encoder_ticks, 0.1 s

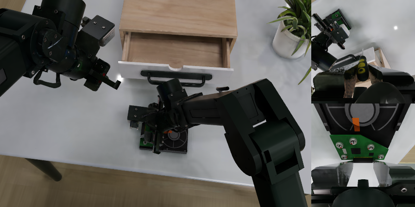R joints 30 144 84 -8 -26 -55, 371 63 45, 1 57 -82, -100 2 0, 42. L joints -11 94 77 -46 7 14, 385 160 318, 36 -19 -92, 47 88 0, 19. Camera 81 12 817, 44 3 -90, 9 -100 1
2388,3690,3000,1952,1754,1420,42,1920,3123,2919,1519,2123,2213,19

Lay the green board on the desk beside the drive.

2390,3652,2989,1927,1752,1422,20,1920,3123,2919,1519,2123,2213,0
